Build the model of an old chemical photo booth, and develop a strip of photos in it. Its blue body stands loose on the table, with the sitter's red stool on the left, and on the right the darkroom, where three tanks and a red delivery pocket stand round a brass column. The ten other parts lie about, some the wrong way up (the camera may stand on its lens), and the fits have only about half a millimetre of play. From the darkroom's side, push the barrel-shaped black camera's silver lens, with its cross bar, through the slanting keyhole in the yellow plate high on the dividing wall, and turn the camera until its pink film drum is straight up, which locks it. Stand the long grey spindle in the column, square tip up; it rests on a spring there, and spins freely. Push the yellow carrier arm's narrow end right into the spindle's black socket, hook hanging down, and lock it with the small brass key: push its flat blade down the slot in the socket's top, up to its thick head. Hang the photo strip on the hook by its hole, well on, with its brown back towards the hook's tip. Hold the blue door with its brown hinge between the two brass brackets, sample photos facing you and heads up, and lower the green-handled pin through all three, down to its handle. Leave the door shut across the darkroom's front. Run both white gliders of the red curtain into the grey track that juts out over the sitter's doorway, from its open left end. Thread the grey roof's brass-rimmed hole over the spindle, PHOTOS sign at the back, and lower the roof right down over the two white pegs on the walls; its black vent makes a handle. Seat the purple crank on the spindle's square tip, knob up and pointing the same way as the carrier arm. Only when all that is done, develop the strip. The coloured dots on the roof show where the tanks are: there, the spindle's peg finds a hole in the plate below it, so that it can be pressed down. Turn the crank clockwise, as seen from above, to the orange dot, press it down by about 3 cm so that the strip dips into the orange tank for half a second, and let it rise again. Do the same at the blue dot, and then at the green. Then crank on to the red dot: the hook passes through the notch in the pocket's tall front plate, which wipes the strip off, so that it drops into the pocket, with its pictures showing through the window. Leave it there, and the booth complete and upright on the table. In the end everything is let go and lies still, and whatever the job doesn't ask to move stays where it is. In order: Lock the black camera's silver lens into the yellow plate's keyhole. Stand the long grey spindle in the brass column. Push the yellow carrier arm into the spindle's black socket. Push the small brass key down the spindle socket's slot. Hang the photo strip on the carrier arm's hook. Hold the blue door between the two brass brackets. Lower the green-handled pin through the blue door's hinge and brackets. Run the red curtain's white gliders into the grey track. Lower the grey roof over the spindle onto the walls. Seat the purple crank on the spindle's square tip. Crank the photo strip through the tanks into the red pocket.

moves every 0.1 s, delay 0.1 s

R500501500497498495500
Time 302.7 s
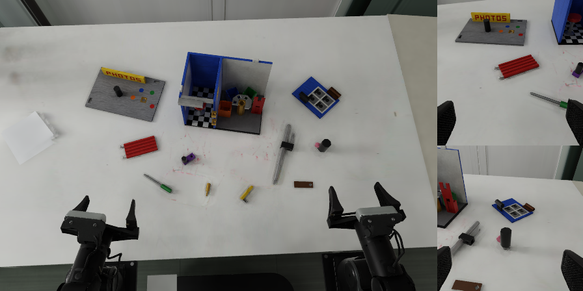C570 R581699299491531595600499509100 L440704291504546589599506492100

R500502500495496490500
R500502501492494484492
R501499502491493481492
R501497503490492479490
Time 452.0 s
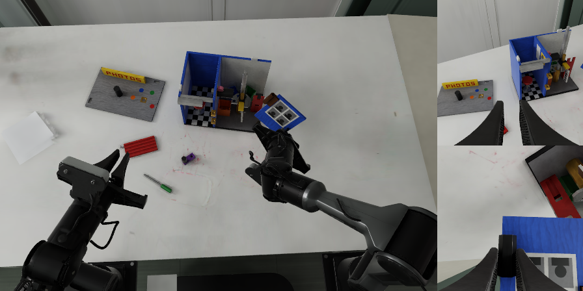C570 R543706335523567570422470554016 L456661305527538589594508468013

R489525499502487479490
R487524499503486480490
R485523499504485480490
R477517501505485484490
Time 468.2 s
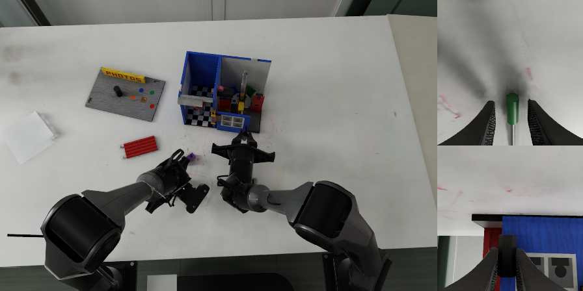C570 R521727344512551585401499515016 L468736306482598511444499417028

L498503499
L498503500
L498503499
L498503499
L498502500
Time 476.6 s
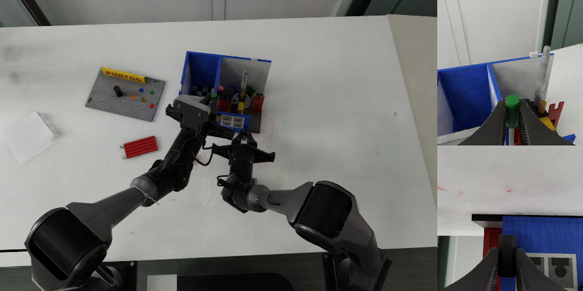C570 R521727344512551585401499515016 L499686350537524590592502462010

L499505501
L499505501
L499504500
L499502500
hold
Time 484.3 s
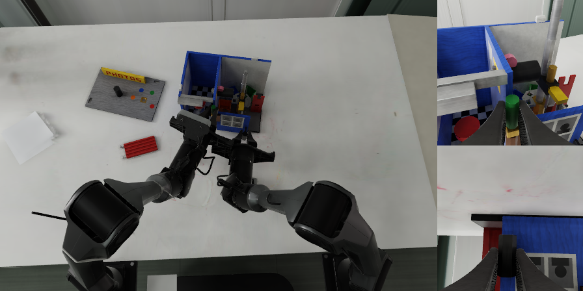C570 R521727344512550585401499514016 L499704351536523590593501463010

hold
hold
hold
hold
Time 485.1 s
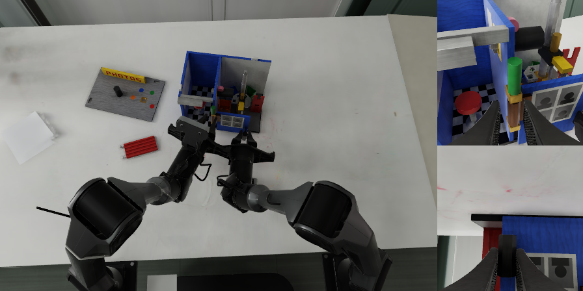C570 R521727344512550585401499514016 L497712347535531588592503462020

L507474509508500495500
L506476508507500495500
L502478504506499496500
R500499501 L499482500505499497500
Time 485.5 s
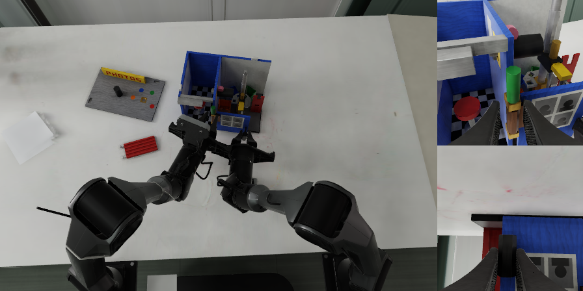C570 R521727344512550585401500514016 L498709349536528589593502462020

R501499501500499501490 L497489497503500498500
R501499502 L495494494
L492497490501499500500
L491496488
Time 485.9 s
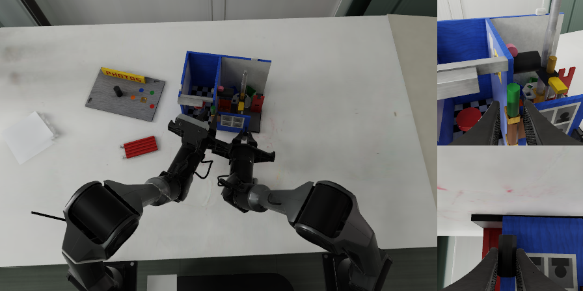C570 R521727344512551585401499514016 L498705348536524590593501463020

L493497490
L494498491
L494498491
L494499490
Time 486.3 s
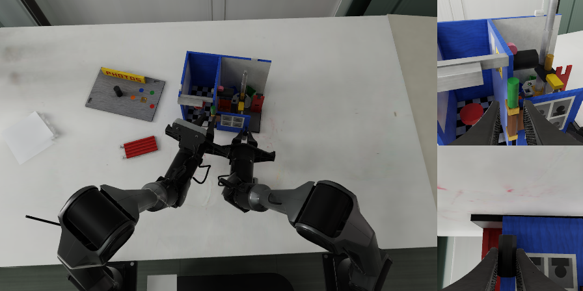C570 R521727344511551585401499513016 L497704345536524590593501463020

L495499490
L495499490499500501500
L495499491
L495500494
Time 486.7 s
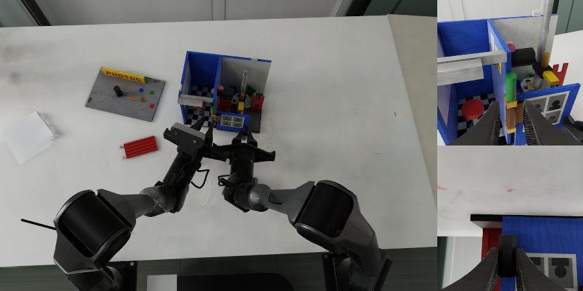C570 R521727344511551585401499513016 L496703342536523590593502463020

L496503496
L497503497
L497503497
L497503497
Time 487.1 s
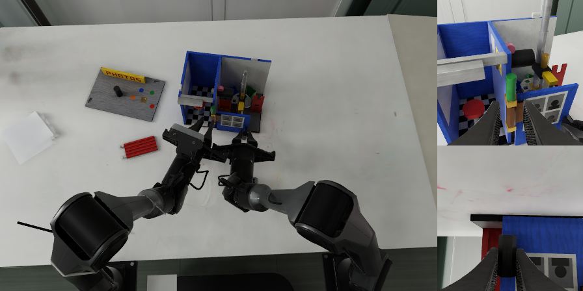C570 R521727344511551585401499513016 L496702341536523590593502463020

L498504498
L499503499
hold
hold
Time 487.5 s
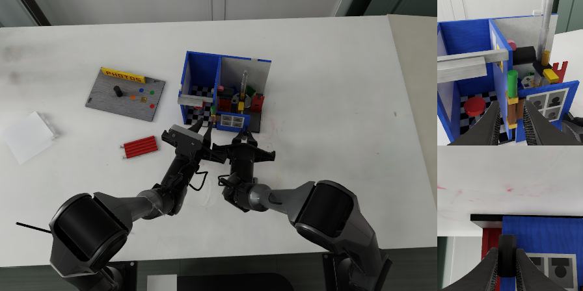C570 R521727344511551585401499513016 L495703341536524590593502463020

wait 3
R500500500500500500514
R500500500500500500510
R500500500500499499507
R499501499
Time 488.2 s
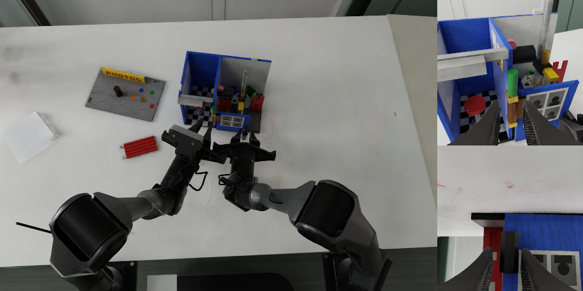C570 R522726345511551585401498514025 L495703341536525590593502463020

R499502498
R499502498
R498500494
R497498490499500499500
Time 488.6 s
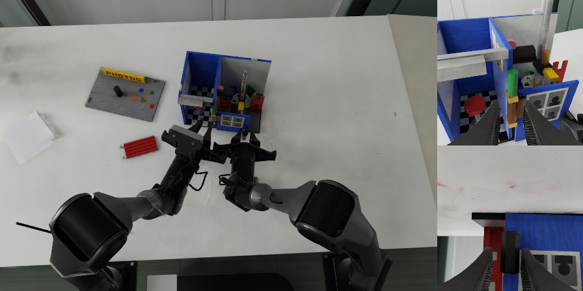C570 R522726345511551586401498514025 L495703341536525590593502463020

R499495486
R501494484499502500500
R502497488
R501497489
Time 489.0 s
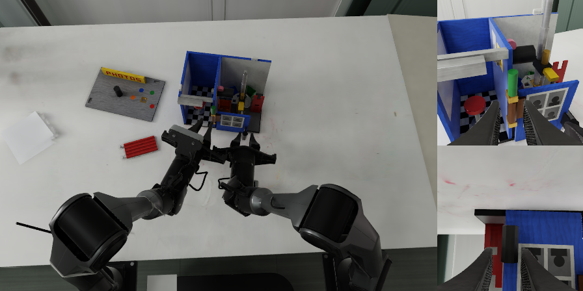C570 R522724341511551586401499514025 L495703341536525590593502463020

R499497490
R498496490
R497497490499499499500
R498497490
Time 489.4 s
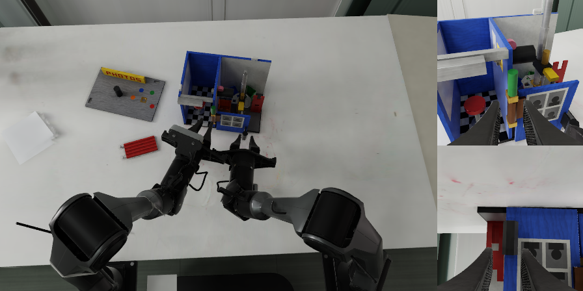C570 R521723339512551586401498514025 L495703341536525590593502463020

R498497490
R498498491
R499499494
R500501496
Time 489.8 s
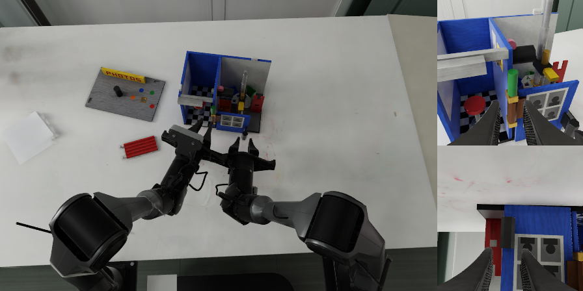C570 R520721337511551586401499513025 L495703341536525590593502463020

R501501497
R501501498
R501501498
R501501498
hold
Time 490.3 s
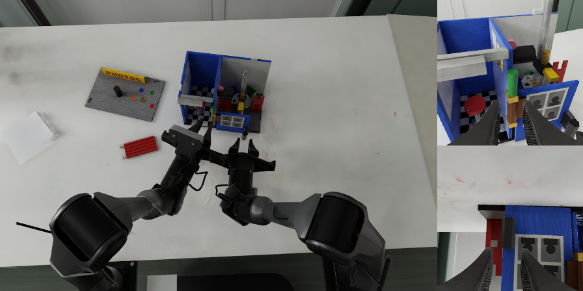C570 R520722336511551585401499514025 L495703341536525590593502463020

hold
hold
hold
R510501501499504503500
R519502501497509504500 L501500499
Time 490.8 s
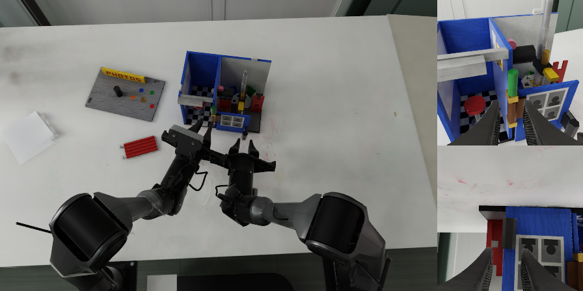C570 R521722336511551585401499514025 L495703341536525590593502463020

R531502501496515507500 L496507500495499498500
R541502501495519510500 L492515500489497496500
R546501499495521511500 L485521502484494494505
R546501498495521512500 L479522503481491492505
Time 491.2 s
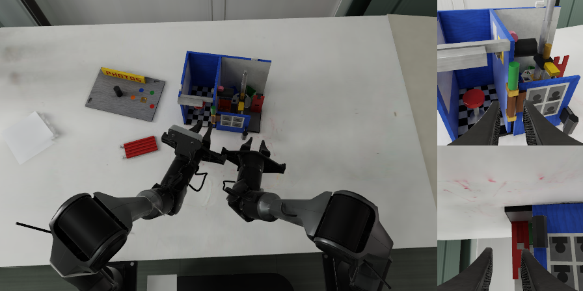C570 R531721336521555581404495529025 L494706340535530589593498464021

R530502498496515509500 L483514503487493494500
R527503496496514510500 L483512503487492493505
R529502494496516512500 L481512503486491491505
R533501492497519515500 L477514503483488490506
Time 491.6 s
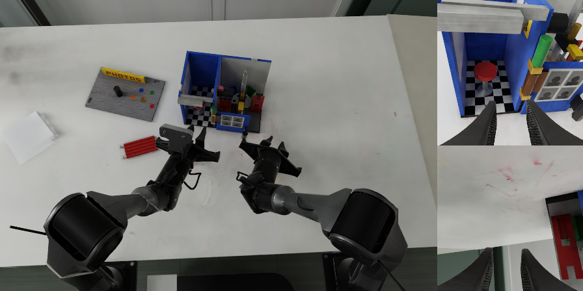C570 R543720335531561573412488547025 L489712340530542585595486473027

R532500491498520516500 L476515502483487489500
R527498491499519518500 L478513502483487489506
R522496491499518519500 L478511503484486488500
R517495492500518520500 L480507504485486488506
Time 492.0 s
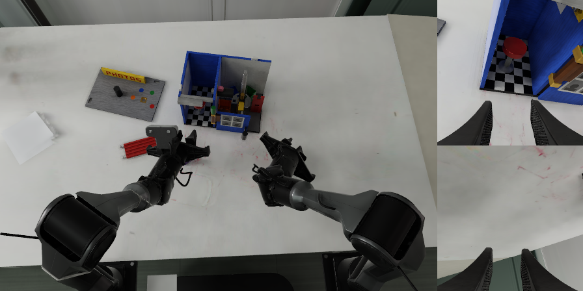C570 R554719333536567564428477565025 L481719340524556580595472491034

R513494492501517520500 L481505505485485487500
R509492492502516521500 L483502506486485487506
R506491493503516522500 L483501506486485487505
R504490494504515522500 L484499507487485487507
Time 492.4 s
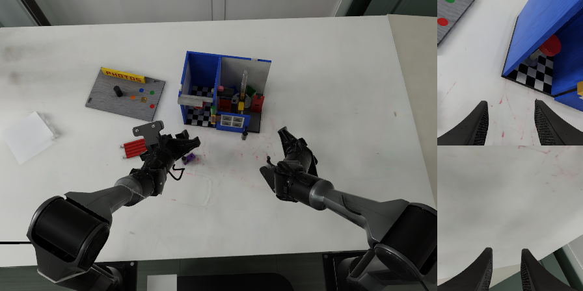C570 R560716330534574558448463577025 L475722340519566573591459513042

R503490494504515522500 L484498507487484487505
R501489494504515523500 L485497507488484487506
R500488495504514523500 L485497507488484488505
R499487496505514523500 L484497506488483488507
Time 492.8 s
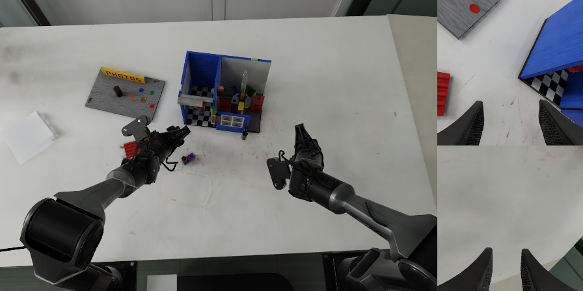C570 R562711327527579555471452583025 L470723341517574565580451535050

R498486496506514523500 L484497506488483488505
R498486496506514523500 L484498505487483488506
R497485496506513523500 L484499504486482488500
R497484497506513523500 L484501502486482489506
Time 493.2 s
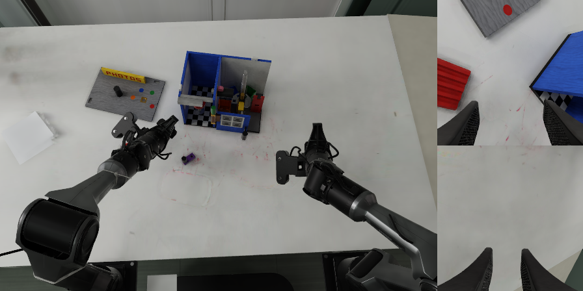C570 R564707324518581555497444583025 L465723342516580557564447556058

R497483497506513524500 L483503501486483491505
R496482498507513524500 L482505500486484492500
R496481498507513524500 L482505499485484492500
R496480498508513524500 L481504498485484492500
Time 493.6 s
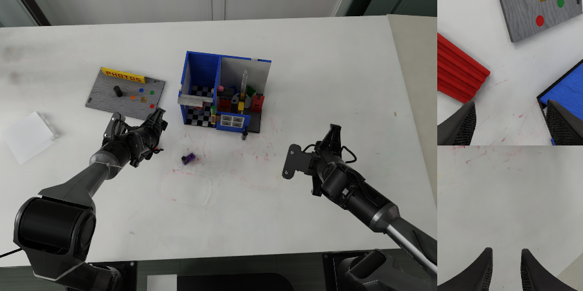C570 R565702322508582557522443579025 L460724341515586548545451575063

R496479498508512523500 L482504498485483492500
R495477498508512524500 L482504497485483492500
R495476499508512524500 L482503496485483492500
R496475499509512524500 L481502495485483493500
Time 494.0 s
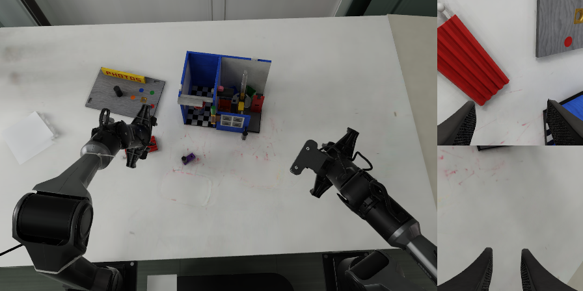C570 R565696319498579561546446571025 L455725340516592536526460588063

R496474499509511524500 L482501494485482493500
R497473499510511524500 L482500493485482493500
R497472499510511524500 L482500492485482493500
R497471498510511524500 L481499491484483493500
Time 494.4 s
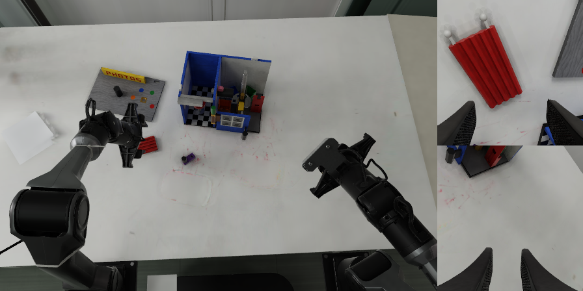C570 R565689317488573567567456560025 L450725338518595526504473596063

R498470498511510524500 L482498491484482494500
R498468497511510524500 L482497490484482494500
R499468497511510525500 L482496491485482494500
R499467497511509525500 L483496494488485496500
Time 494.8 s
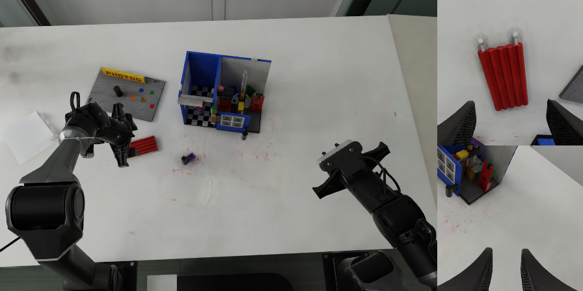C570 R565681315480563575582469548025 L445725335522596514483489598063

R500468497511509524500 L484497497491488497500
R499475499509506517500 L489498499495493499500
R500478500509505514500 L492499499497496500500
R501479500508505512500 L495499499
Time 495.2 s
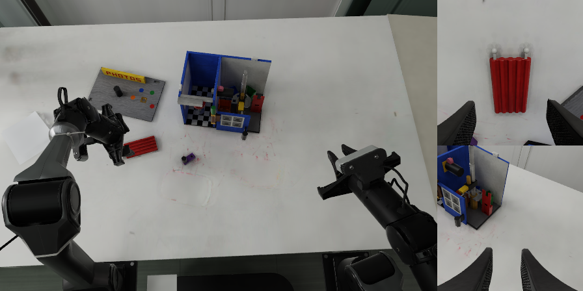C570 R565674312473552581591485539025 L441724334524597509471498596063

R501479500508505512500 L496500499
R501480500507504511500 L496500499
R501483502507503509500 L496500499
R501484502507503507500 L496500499
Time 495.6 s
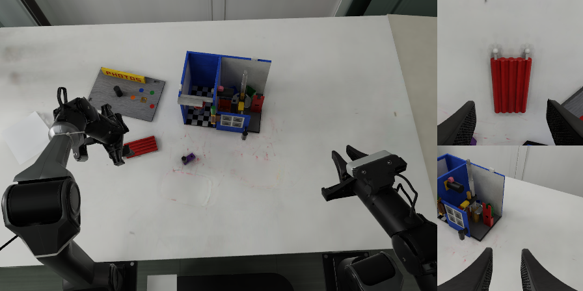C570 R566670310472546584594494535025 L441724334525597509470499595063

R502484502507503506500 L497500500
R503483501507503506500
R503483501507503506500
R502486502506502505500
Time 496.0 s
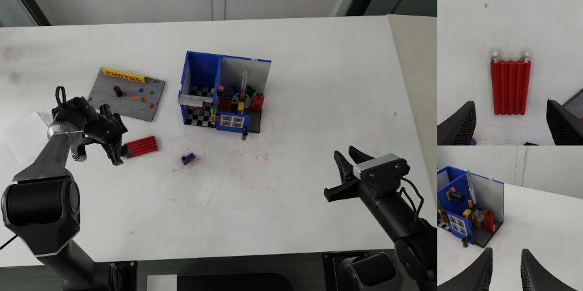C570 R566668309471542586595499532025 L440724334524597508470499595063

R501488503505502504500
R501490504505501502500
R501490505505501501500
R500491505504501501500
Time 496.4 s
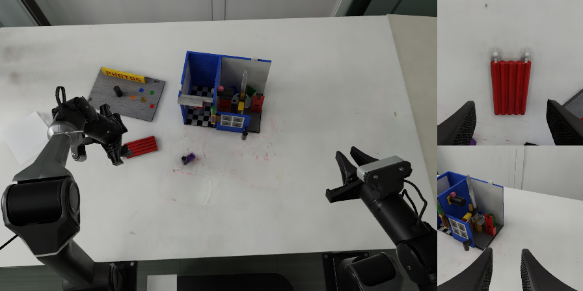C570 R566667309471540587595501532025 L440724334524597508470499595063

R500490505504501501500
R500492504503501501500
R500494503
R500496502
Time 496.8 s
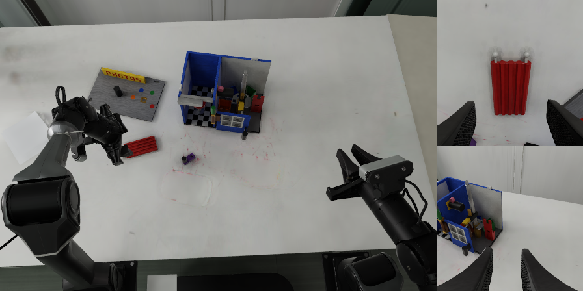C570 R567665310471538588595501530025 L440724334524597508470499595063

R500497501
hold
hold
hold
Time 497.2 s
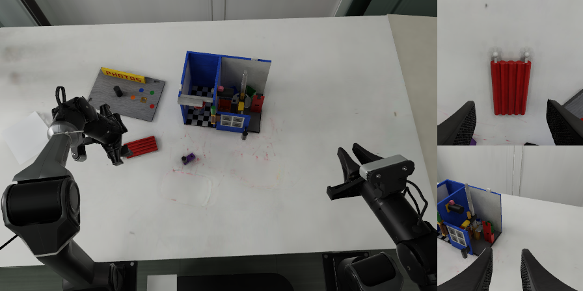C570 R567664310472537589595501530025 L440724334524597508470499595063

hold
hold
L502507502
L503515504501500500500
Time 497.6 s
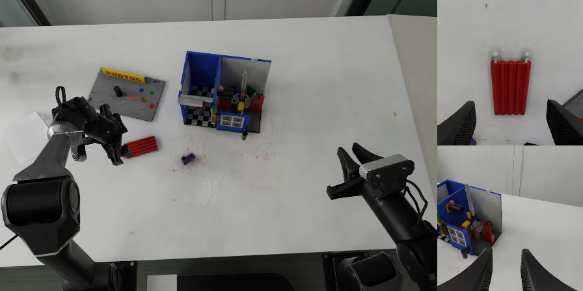C570 R567664310472537589595501530025 L440724334524597508470500595063

L504519504
L505520503501501500500
L507517501
L508514500
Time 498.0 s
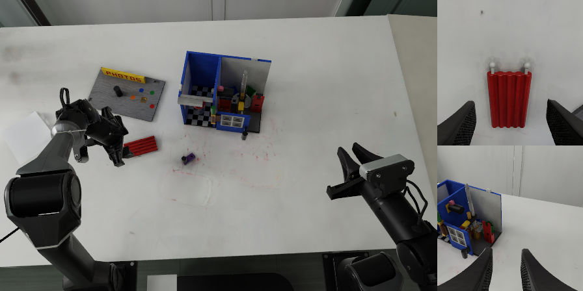C570 R567664310472537589595501530025 L440729335524597507470500595063

L508512501
L507512501
L507512501
L507511501
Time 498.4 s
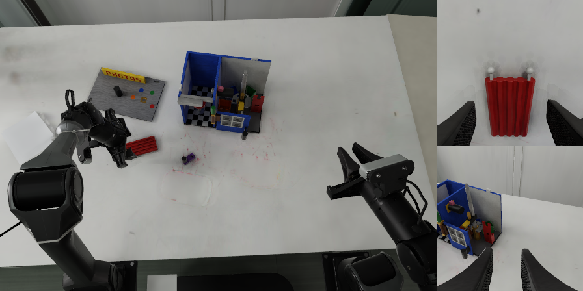C570 R567664310472537589595501530025 L441733335524597507470501595063

L506509500
L506509500
L507509499
L507508499
